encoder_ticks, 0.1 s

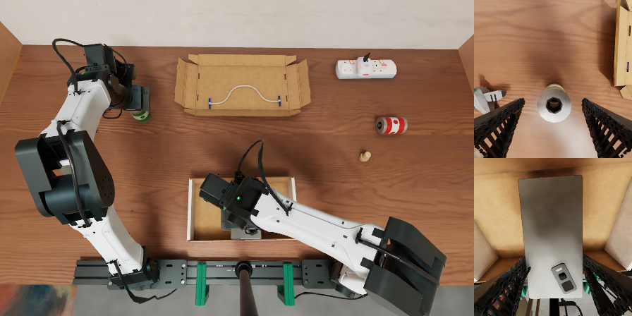R joints 61 97 64 -58 -1 60, 138 -3 80, -3 -2 -100, 1 -100 2, 78. L joints 10 119 91 -38 4 10, 484 336 88, 40 3 -92, 1 -100 -2, 89. Camera 65 30 790, 32 -1 -95, 0 -100 1
2741,3153,2775,1383,2034,2725,78,2161,3404,3082,1612,2093,2156,89

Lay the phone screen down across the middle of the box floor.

2743,3150,2784,1386,2046,2727,65,2161,3404,3082,1612,2093,2156,89
